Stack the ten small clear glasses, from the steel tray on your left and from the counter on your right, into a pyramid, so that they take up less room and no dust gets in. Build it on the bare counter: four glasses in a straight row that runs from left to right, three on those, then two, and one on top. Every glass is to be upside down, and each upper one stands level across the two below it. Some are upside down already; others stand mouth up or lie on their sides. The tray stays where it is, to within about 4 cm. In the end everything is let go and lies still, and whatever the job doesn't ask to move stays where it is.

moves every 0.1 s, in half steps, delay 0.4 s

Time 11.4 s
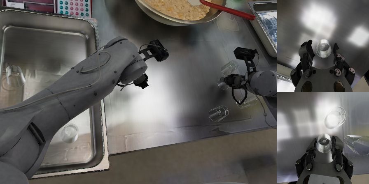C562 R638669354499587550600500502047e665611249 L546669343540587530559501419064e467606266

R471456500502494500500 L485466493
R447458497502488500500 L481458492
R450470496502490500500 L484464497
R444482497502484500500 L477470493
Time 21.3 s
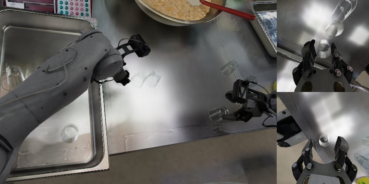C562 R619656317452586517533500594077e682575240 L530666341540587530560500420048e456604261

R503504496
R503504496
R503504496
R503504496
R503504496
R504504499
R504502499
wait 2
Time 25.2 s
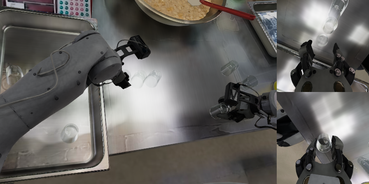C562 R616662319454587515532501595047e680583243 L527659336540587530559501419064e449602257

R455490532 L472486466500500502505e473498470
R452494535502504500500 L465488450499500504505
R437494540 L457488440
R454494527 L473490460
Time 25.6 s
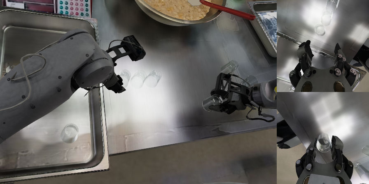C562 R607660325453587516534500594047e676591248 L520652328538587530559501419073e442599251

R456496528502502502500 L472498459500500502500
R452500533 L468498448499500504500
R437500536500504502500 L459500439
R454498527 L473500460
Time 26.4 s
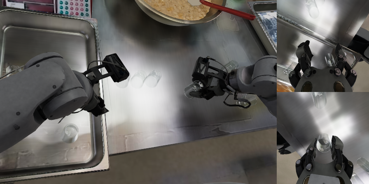C562 R590661336454587518538501593047e664604261 L507650309535589529559503419078e429593235

R465502519 L480510467
R468506516 L479512471
R469508514 L479514473
R473504513 L484512478500500502500
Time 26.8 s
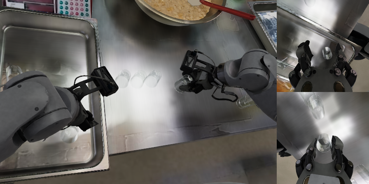C562 R581662341455587519539500592047e658607266 L501651299534590529559504419078e424587226

R479502512 L488510481
R483500511 L491508484
R486500509 L490508488
R486500509 L492508488
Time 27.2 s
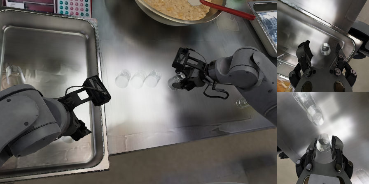C562 R576664343455587519539500592047e653609269 L497653295533590530559505419078e422583221

R484500507 L492508488
R484500507 L493506486498500502500
R489498506 L496504491
R495496505 L499502496
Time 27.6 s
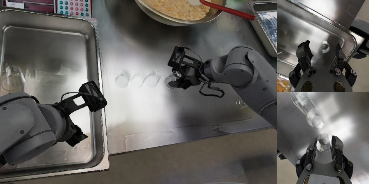C562 R574665345455587519539500592047e651610270 L495654292533590530559505419078e421581218

R497496505
R497496505
R497496504
R498496502
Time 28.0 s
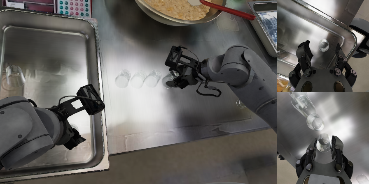C562 R573666345455587519539500592047e650611271 L495655291532590529559505419078e421580217

R498496502
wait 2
R496502501500502502500 L498512500
R494504501 L496522499
R492510500 L496532501
R492514498 L498538500
R495514497 L498538500
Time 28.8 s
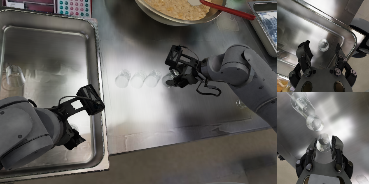C562 R572666346454587520540500592047e649611271 L494656290532590529559505419078e421580217

R496514497 L498534500
R498512498 L498526500500500500494
R498510498 L498522500500500500494
R500508498 L500514500500500500488
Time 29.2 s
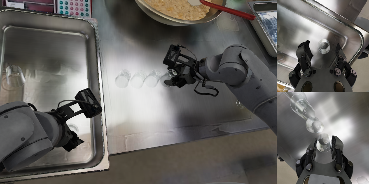C562 R571667346454586520540500592047e648611271 L494663290532590529559505419078e421582217

R500506498 L500510502500500500488
R501506496500500500518 L502504502502500500488
R501504496500500500518 L502502502502500500488
R501504496500500500512 L502500500500502498488
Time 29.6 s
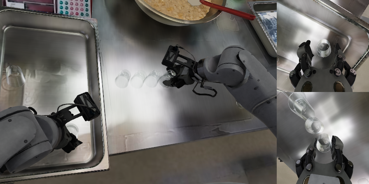C562 R570668346454586520540500591047e648612271 L493667290532590528559505419069e422584218

R502504498 L502500502500500498488
R504504499 L500500502500500500488
R504504499 L500500502500500500488
R504504499 L500500502500500500494
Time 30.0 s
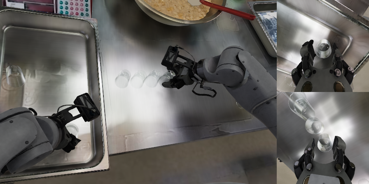C562 R570668346454586521540500592063e648612271 L493668290532590529559505419049e422584218

R502504498 L500500502500500500494
R511488496 L502482502500500500494
R518470493 L504464503500500500504
R542452503500506500500 L516440520
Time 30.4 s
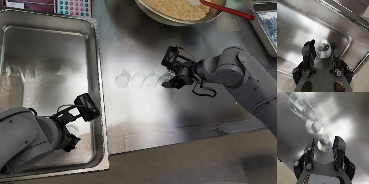C562 R570668346454586521540500592063e648612271 L493668290532590529559505419047e422584218

R563442511502510500500 L526428532
R575454521504518501511 L539436547
R575470523504522501511 L544454554505502497500
R573480521502520500507 L546464554503500495500
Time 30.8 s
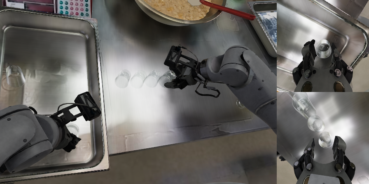C562 R573663345453586520541501591063e651610270 L494662290532591527559503420047e422584219

R549488512502512500500 L529476539e519534528
R550492516502516500500 L531482539e522536531
R560494518502522502500 L539486547503500496500
R574492525502526502500 L547480559503500495500
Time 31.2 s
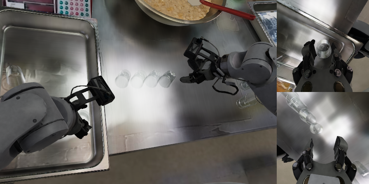C562 R587656349456585528553500585073e658606266 L502653299533590528559503419047e425589226

R550496514502516500500 L529488539
R550498516502516500500 L531490539
R559498520502522502500 L539492549502500498500
R574498525502526502500e512500480 L549488559
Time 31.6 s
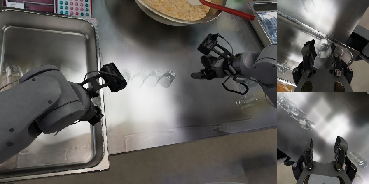C562 R598654353459584535564499577073e663604263 L509650307535589528559503419047e430595234

R548500514500516500500e507504487 L529492537
R546502515500516502500 L529494537501500496500
R559502522502520502500 L537496548
R576500528504526501500 L547494559e540498555
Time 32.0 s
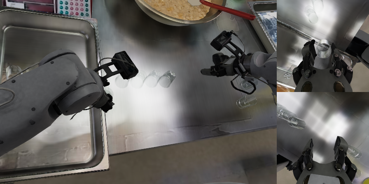C562 R609653358463583542574499567073e666602260 L517649316536589529559502419047e436599243

R548502516502516500500 L531494539502502498500e521488537
R548502514500516502500 L529494539
R561504521502520502500 L537498546503500496500
R570504525502522500500 L544496552
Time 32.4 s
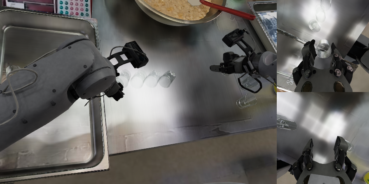C562 R620652362468582548582499557073e667602258 L524648324537588529559501419047e443601251

R550504516500514500500 L531498537
R538506514502510500500 L524500531
R536508515502508500500 L523506529
R534510511500508500500 L521506527
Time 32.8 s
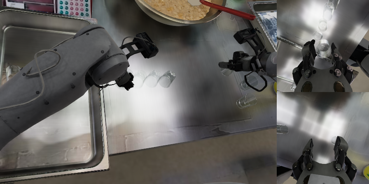C562 R631653366473581552589500546073e668601257 L530648332539587529559501419047e449601258

R527508510500506502500 L518504522500500498500
R518504510502504502500 L514502519
R515504507 L511502517e508490512
R513504507500504500500 L509500514e506488511
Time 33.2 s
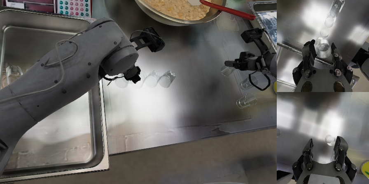C562 R638655369476581554591500540073e668601257 L535650337539587529559501419047e455601263

R513504507 L508500512
R511502506502504500500 L510500512
R511502506 L512502513
R510504502 L508498510
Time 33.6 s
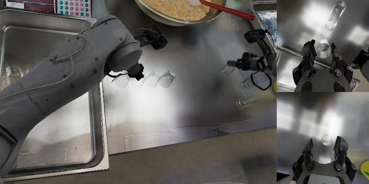C562 R642656370477580555593500538073e668601257 L537651340540587529559500419047e458600265

R506502501 L503496505
L501496504
L501496504
L501496504
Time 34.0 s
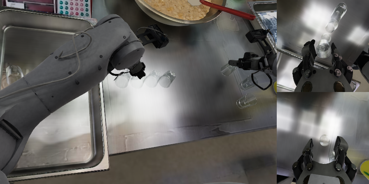C562 R643656371478580556593500536073e668601258 L539651342540587529559500420047e459600266

L501496504
L501496504
hold
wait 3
R498512500 L500502500
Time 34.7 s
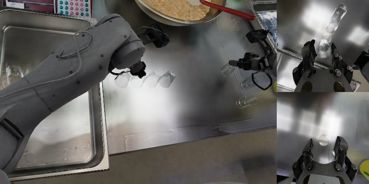C562 R643656371478580556593500536073e667601258 L539651342540587529559500419047e459600267

R498522500 L500506498
R496536497 L500510498
R497546495 L499514496
R497546495 L499514496
R497542495 L501514496
R499534496498500502496 L498512498
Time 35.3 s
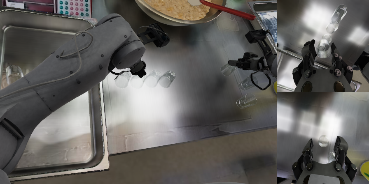C562 R643659372478579557593500536073e667602258 L539651342540587530559501419047e459600267

R499530494 L500510498
R499522494498500500488 L500508498
R499516496498500500490 L501506496
R499510496498500500488 L499506496500500500517
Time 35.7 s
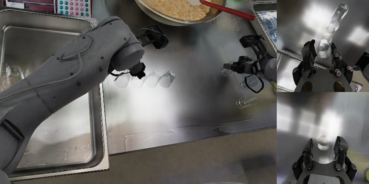C562 R643666372478579557593500536073e665604258 L539653342540587530559501419047e459600266

R499506496498500500488 L498504498500500500517
R498504498498500500488 L498504498500500500512
R498504498500500500488 L498504498
R498502498500500500488 L499504496
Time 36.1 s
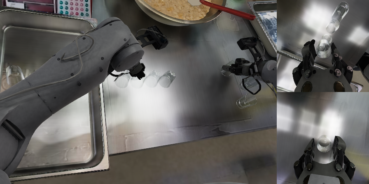C562 R643668372478580556593500536059e665605259 L539654342540587530559501419051e460601266

R500504498500500500488 L499504496
R503504496498500500488 L498506498
R503504496498500500494 L498506498
R501504496498500500494 L498506498
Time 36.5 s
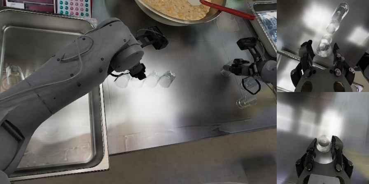C562 R643668372478580556593501536046e665605259 L539654342540586531559501419063e459601266

R500486498500500500494 L493490493
R498468498500500500504 L488474487
R473450490500498498500 L468458479
R448442485500494498500 L451452472
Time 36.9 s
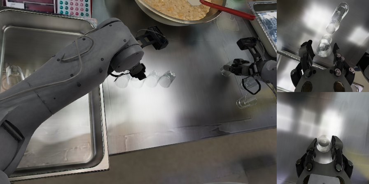C562 R643668371478580556593501536045e665605258 L539653342540586530559501419063e458600266

R430454482502486500500 L439464467500500502508
R435468479502484500500 L442480466500502502508
R435476477500484500500 L442490464498502502505
R460488484498490500500 L462496476
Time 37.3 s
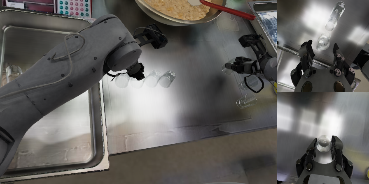C562 R637660370477580555593500538045e666603258 L533647338540587530559501419063e453599263

R458488485500488500500 L462498476500500502507
R442484482500484500500 L452498466500502502507
R427480479500480500500e489512506 L440498463
R452488486500488500500e489512504 L462500478
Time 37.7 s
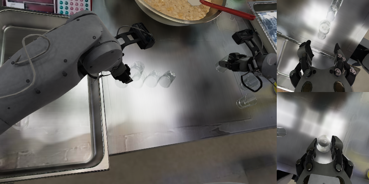C562 R626655366472580553588500547045e667603257 L523643333539587530558501419071e444596257

R451488488502488502500 L462502476498502502500
R441490480500482500500 L452502468
R425486477500478500500 L440502465500500502500
R452488486500488500500 L462504476
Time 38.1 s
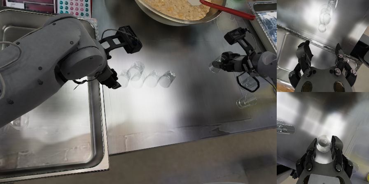C562 R615651363466580550583500556045e665604259 L514642328539587530558502418078e437594250

R454490486500488500500 L462504474498500502500
R440488482500482500500 L452504468498502502500
R423484478500478502500 L440506465
R452490486500486502500 L462506476498500502500
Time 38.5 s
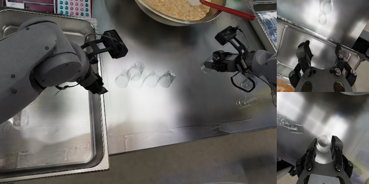C562 R604649360461580546576500565045e663605260 L505642322538588529556503417078e431591242

R452490486500486500500 L462506474497502504500
R440492482500482500500 L452506468
R421486478502478502500 L438506465
R452492486500486500500 L462506476
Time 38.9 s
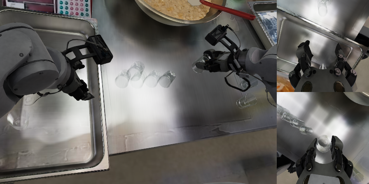C562 R593647356456580541568501573045e660607263 L496643317537588528556503417078e426587234

R450494486500486500500 L462506474499500504500
R440494482500484500500 L453508468
R425494477500480500500 L438510465497502504500
R450494486500488500500 L460508476
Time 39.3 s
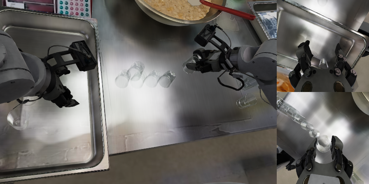C562 R582645353451580536559500580045e657608267 L486644312537589527555503416078e423581227

R450498486500488502500 L460508477
R440502482500486500500 L451510470
R431504480500484500500 L442512466499500504500
R450502486500488500500 L459512473
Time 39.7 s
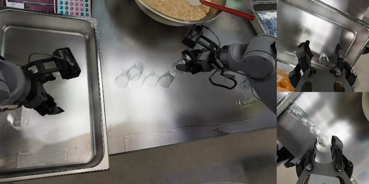C562 R571644350448580530551500586045e652609270 L478645306536590526553504415078e420576219

R463510490500492500500 L470514478
R469516492500494500500 L473516480
R467518489500494500500 L471516482
R473514492500494500500 L477514483
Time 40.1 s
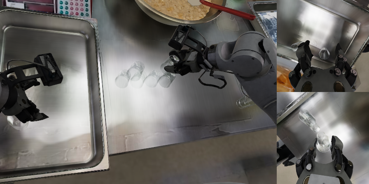C562 R560645347446580525543500590045e647611273 L469646302535590527552505415078e419570214

R479512492e494494507 L480512486
R483510494e498492508 L484512489
R489508496500498500500 L486510489
R490508498 L488510489498500502500
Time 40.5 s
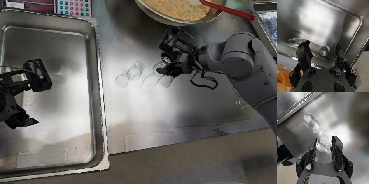C562 R555648345445580524539500592045e644611275 L464648299535590527552505415078e419567211

R488508498498496500500 L488510489
R487508495 L487508491
R491504496 L491506492
R495502497 L495504495
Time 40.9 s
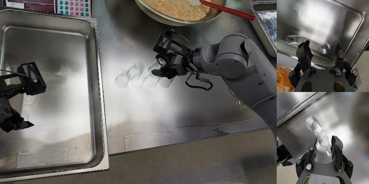C562 R552649345444580523538500592045e643611276 L462649297535590526552505415078e419566209

L497504495
L499504496
L499504496
L499504496
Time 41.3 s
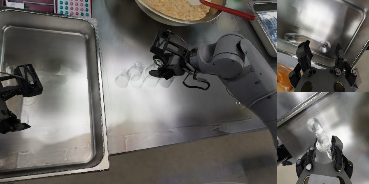C562 R550650344444580522536501593045e641611276 L460650297535590526552504415078e419565209

L499504496
L499504496
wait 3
R498504500 L498510500
R496506499 L496522499
R495510497 L496534497
R493512494502500502500 L498538498
R495514495 L498538498
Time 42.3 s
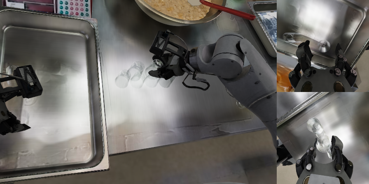C562 R550650344444580522536500593045e641611276 L460651296535590526552504415078e419566209

R497514493 L498534500
R500512498 L498528500500500500494
R500512498 L498522500500502500494
R500508498 L500514500498500500489
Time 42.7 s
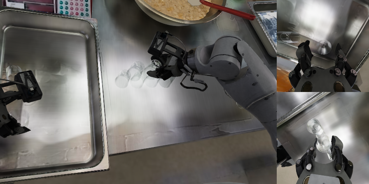C562 R549651344443579522536500593045e641612276 L459658296535590526552504415078e419568210

R501506496 L500510500498500500492
R501504496498500500519 L502504500500500500488
R501504496498500500519 L502502500500500500488
R500504498500500500513 L502500500500500498488
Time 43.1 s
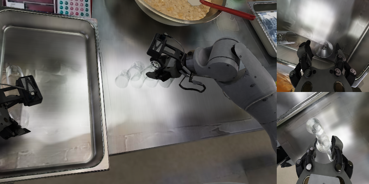C562 R549653344443579523537500593045e641612276 L459662296534591525551504414070e419570211

L502500500500500498488
R500504498 L500500500500500500488
R501504496 L498500500500500500488
R501504496 L498500500500500500494
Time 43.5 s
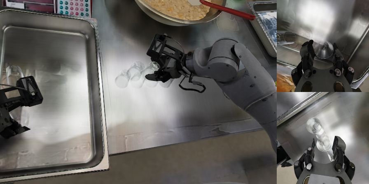C562 R549653344443579522537500593063e641613276 L459663296535590525552504414053e419570211

L498500500500500500494
R502488498 L502482500500500500494
R502472498 L504464501500500500504
R499448494503500505500 L524444511497500495500
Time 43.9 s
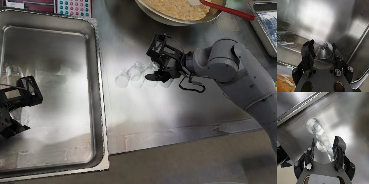C562 R549653344443579522537500593063e641613276 L459663296535590525552504414052e419570211

R499436485507500507500 L543434519494498491500
R500448480514498513500 L556438526490496480500
R501462476518498520500 L560446525487496475500
R506484479511500515500 L539464520491496482500
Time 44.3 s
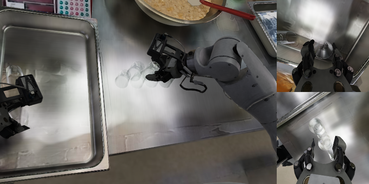C562 R548648342443579522537500593063e643612275 L460657295535591523552501415052e419569212

R507484477513500515500 L543464521490496480500
R501476476520498520500 L551462521483494474500
R502478468520498522500 L560456527482494470500
R504482468520498522500 L558458526481494472500
